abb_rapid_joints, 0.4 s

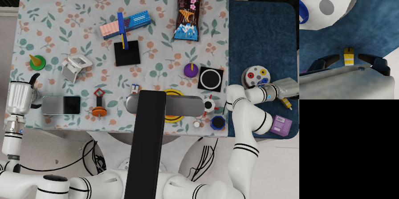R joints 66 -93 -14 -55 58 64 -62, 396 -534 17, -26 -17 -95, 60 -80 -2, 34, tips -4 74 130, -2 129 136, -12 91 82, -30 90 78, -49 95 76. L joints -8 -67 0 -90 86 83 9, 350 408 132, 44 -40 -80, 88 1 48, 105, tips 14 36 132, 14 156 141, 22 87 83, 39 88 76, 57 95 71. Camera 70 -19 1449, 20 1 -98, 5 -100 0
T_ROB_R: MoveAbsJ [65.8,-92.6,-13.6,-54.9,58.2,64.4,-62.1], vmax, fine, tool0;
T_ROB_R: g_MoveTo 33.6;
T_ROB_R: Set_thumb [-3.5,73.8,130.0];
T_ROB_R: Set_index [-2.1,129.1,136.2];
T_ROB_R: Set_middle [-11.7,90.8,82.0];
T_ROB_R: Set_ring [-29.8,90.2,78.1];
T_ROB_R: Set_little [-49.0,95.4,76.0];
T_ROB_L: MoveAbsJ [-7.7,-67.2,0.5,-89.6,85.6,82.5,8.7], vmax, fine, tool0;
T_ROB_L: g_MoveTo 105.0;
T_ROB_L: Set_thumb [14.3,36.0,132.2];
T_ROB_L: Set_index [14.3,156.5,141.0];
T_ROB_L: Set_middle [21.5,87.0,83.2];
T_ROB_L: Set_ring [38.6,88.2,76.2];
T_ROB_L: Set_little [56.6,94.5,71.1];

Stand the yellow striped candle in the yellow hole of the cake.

T_ROB_R: MoveAbsJ [64.4,-94.6,-13.9,-52.6,57.3,63.9,-61.8], vmax, fine, tool0;
T_ROB_R: g_MoveTo 33.3;
T_ROB_R: Set_thumb [-3.5,73.9,129.9];
T_ROB_R: Set_index [-2.1,129.0,136.2];
